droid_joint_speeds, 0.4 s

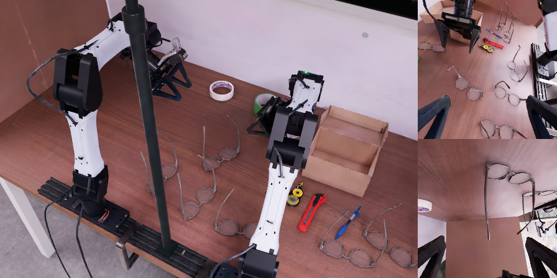R joints 10 139 127 -78 -50 97, 439 -35 143, -15 76 -64, -99 -11 10, 90. L joints 6 100 95 -87 57 75, 319 146 281, 8 -84 -54, -94 -25 25, 87. Camera -430 -374 1021, 60 35 -72, 50 -87 0

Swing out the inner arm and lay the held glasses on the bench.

[-0.01, 0.09, 0.03, -0.02, -0.05, 0.00, 0.00, 0.00, 0.00, 0.00, 0.00, 0.00, 0.00, 0.01]
